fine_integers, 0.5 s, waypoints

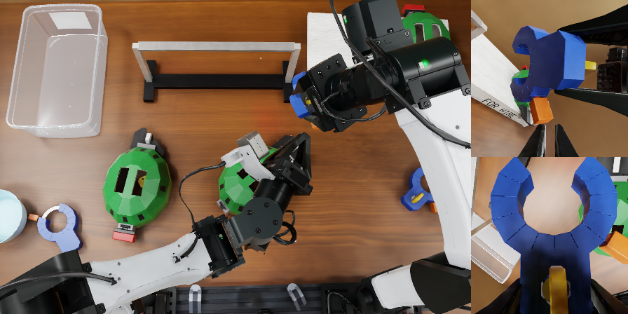R 319 -90 293, 23 43 -88, -78 -46 -42, 42. L 262 -86 263, 87 -49 -3, -19 -40 90, 9. Camera 30 32 894, 31 -1 -95, -2 -100 0
31853,-8979,29271,-23258,12460,11,4228,26198,-8636,26303,16557,5155,11590,864

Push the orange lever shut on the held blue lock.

31852,-8985,29263,-23258,12460,11,0,27973,-9382,26378,16389,5111,11545,836
